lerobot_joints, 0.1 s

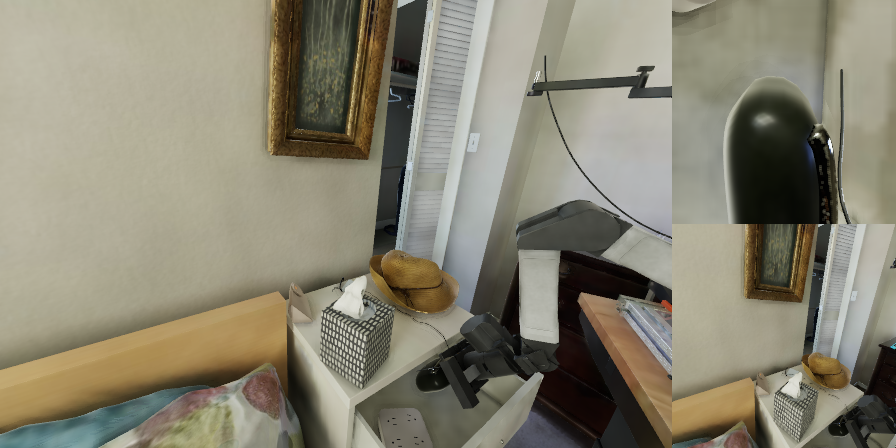R joints -4 159 56 51 14 -70, 388 -109 -86, 57 -28 -77, 67 -38 63, 48. Camera 441 535 482, 42 -85 -33, -89 -46 5
{"j1.pos": -4.0, "j2.pos": 159.1, "j3.pos": 55.6, "j4.pos": 50.8, "j5.pos": 13.7, "j6.pos": -69.6, "grip.pos": 65}

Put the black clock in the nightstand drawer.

{"j1.pos": -4.3, "j2.pos": 161.5, "j3.pos": 56.5, "j4.pos": 50.8, "j5.pos": 11.6, "j6.pos": -70.4, "grip.pos": 9}
